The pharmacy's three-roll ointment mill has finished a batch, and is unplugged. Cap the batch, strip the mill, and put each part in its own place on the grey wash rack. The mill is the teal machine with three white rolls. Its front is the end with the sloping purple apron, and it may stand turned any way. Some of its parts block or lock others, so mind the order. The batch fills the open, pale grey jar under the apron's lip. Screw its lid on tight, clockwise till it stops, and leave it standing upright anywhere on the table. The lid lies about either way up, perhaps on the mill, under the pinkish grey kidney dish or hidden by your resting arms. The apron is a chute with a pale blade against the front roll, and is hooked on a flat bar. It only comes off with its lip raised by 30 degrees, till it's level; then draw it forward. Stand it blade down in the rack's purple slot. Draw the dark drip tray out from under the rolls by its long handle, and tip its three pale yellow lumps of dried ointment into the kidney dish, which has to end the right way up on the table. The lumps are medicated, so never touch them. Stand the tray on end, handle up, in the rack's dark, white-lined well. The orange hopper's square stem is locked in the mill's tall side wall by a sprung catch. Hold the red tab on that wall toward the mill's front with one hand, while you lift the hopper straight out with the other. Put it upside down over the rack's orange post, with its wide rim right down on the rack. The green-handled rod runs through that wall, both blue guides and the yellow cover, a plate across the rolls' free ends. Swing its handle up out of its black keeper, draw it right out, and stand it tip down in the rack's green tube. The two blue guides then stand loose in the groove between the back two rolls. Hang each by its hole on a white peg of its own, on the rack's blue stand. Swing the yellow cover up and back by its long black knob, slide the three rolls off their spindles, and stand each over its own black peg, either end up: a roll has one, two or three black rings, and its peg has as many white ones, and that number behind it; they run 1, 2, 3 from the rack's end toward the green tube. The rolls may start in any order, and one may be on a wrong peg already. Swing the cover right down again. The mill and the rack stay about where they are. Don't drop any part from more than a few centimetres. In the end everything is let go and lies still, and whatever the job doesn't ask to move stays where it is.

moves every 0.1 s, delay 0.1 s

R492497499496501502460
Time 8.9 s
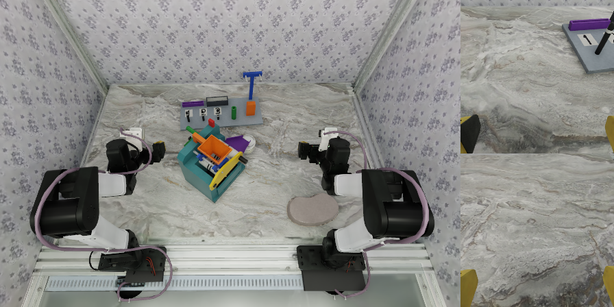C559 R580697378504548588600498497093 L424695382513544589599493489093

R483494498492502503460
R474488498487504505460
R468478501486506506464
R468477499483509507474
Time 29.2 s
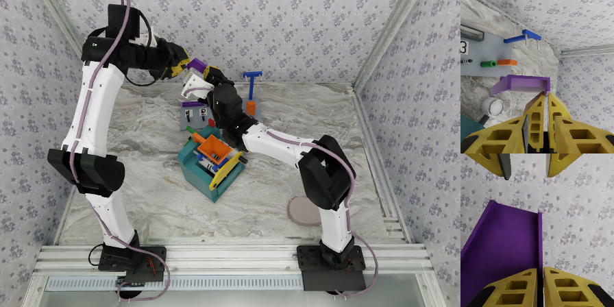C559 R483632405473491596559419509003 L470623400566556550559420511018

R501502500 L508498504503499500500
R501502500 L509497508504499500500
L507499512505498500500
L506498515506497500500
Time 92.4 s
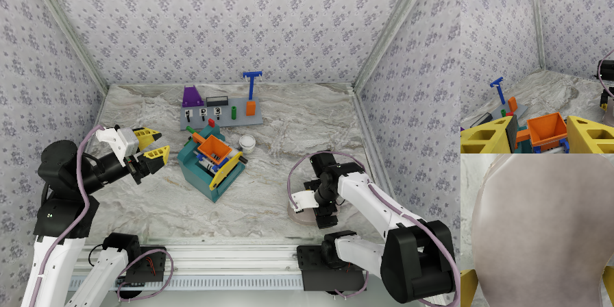C559 R569704319501600499485501599093 L463620332581507558557509418036

R501478504
R501484503
R501485504503500501500
R501485506504500501500
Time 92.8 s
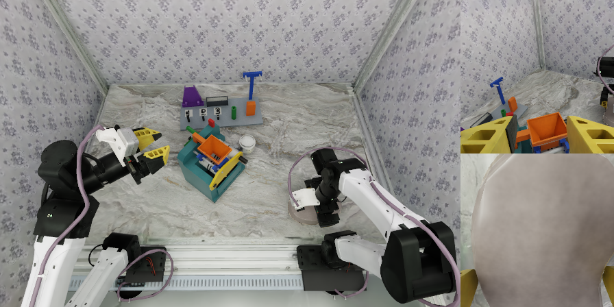C559 R570703318501600497485503599093 L463620332581507558557509418036

R501485507504500501500
R501487507504500501500
R500492504
R500497501
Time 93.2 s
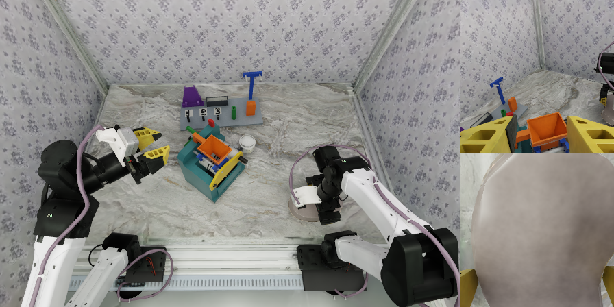C559 R570699320501600500485500599093 L463620332581507558557509418036

hold
hold
R500499502
hold
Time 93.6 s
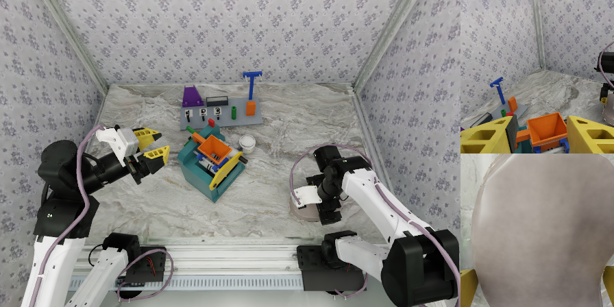C559 R570699320501600500485500599093 L463620332581507558557509418036

hold
hold
hold
R488495506502500506500
R477490512503501511500
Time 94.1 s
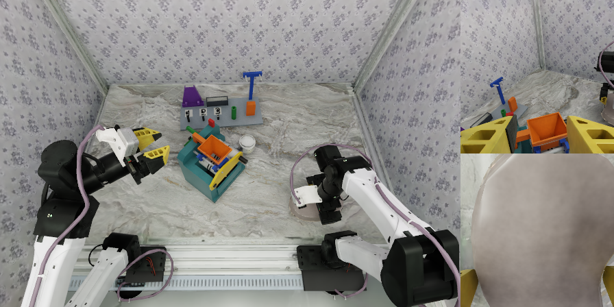C559 R570699320500600500485500599093 L463620332581507558557509418036

R467484518504503517500
R461481520504504520500
R466486515503504517500
R462484517502505519500
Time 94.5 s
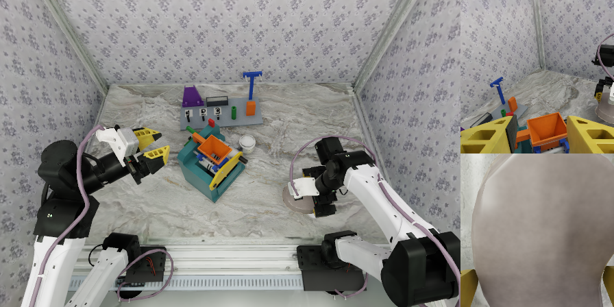C559 R563693325487599506487492599093 L463620332581507558557509418036

R458480521503506522500
R452472527504506525500
R449467529505507527500
R448464529504507528500
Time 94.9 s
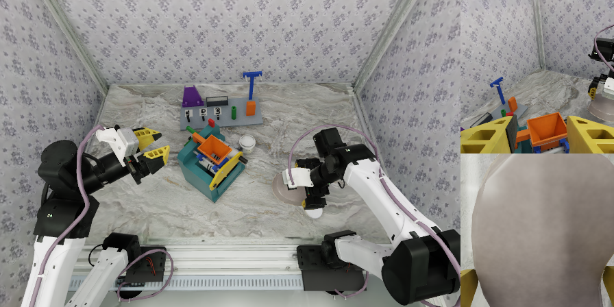C559 R553686330469595510493487599093 L463620332581507558557509418036

R448462529503507529500
R449459530502506530500
R449456530501505531500
R449452529500505531500
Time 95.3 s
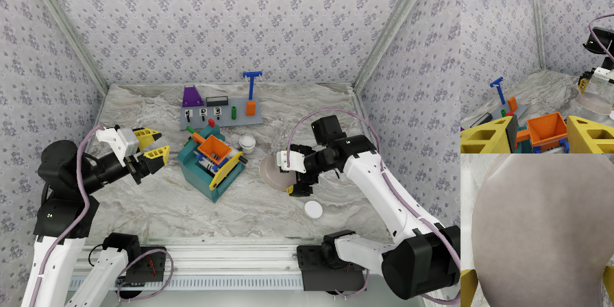C559 R539674338446582516505484599093 L463620332581507558557509418036

R449449528500504531500
R449446527499503531500
R450445527498502532500
R452443527496501532500
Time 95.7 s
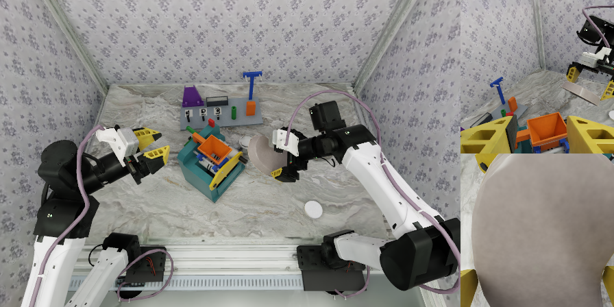C559 R528660345428566519514487598093 L463620332581507558557509418036

R453441526496499532500
R453439525495497531500
R453438524494496531500
R453438523493494531500
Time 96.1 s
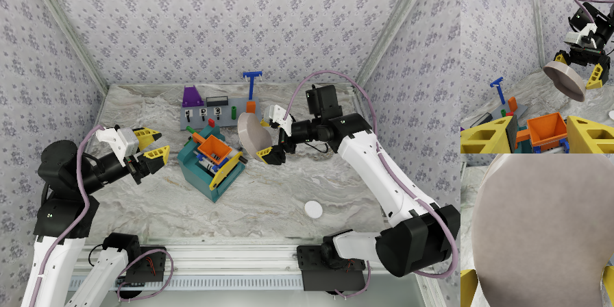C559 R517645353413547518519498598093 L463620332581507558557509418036

R454439522492492530500
R453441519492489528500
R452443517492487527500
R449448511492484525500
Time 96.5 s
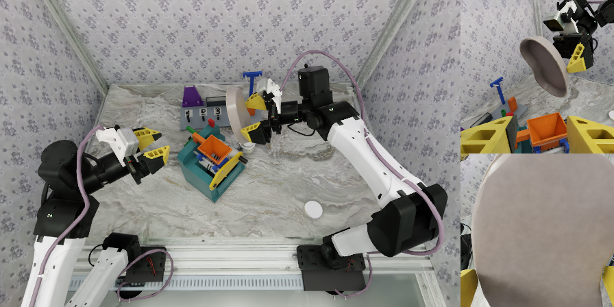C559 R506633359405528511514511598093 L463620332581507558557509418036

R448452506493482524500
R448458498494480521500
R453463492496481518500
R461468489499483515500
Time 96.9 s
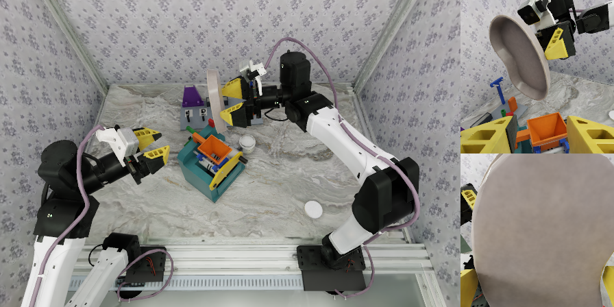C559 R490622362401508492494526596093 L463620332581507558557509418036

R469473486501486512500
R475478486502488510500
R478483487503490509500
R481487489503492508500
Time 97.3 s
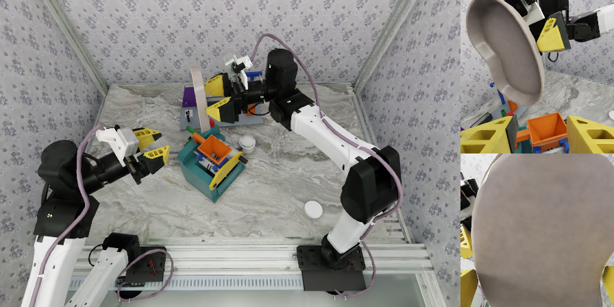C559 R483617359402500481482528594093 L463620332581507558557509418036

R483491492503494507500
R485492493503495506500
R485493494503495505500
R485493494503496505500
